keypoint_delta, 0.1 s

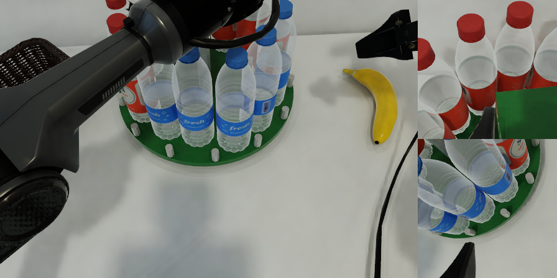R 231 336 359, -53 73 43, 83 34 44, 100. L -23 313 474, -12 56 82, 99 1 14, 84. Camera 587, -3 84 54, 100 4 0

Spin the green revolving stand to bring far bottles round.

R500500500496498498503502502 L505523508486500503489500491
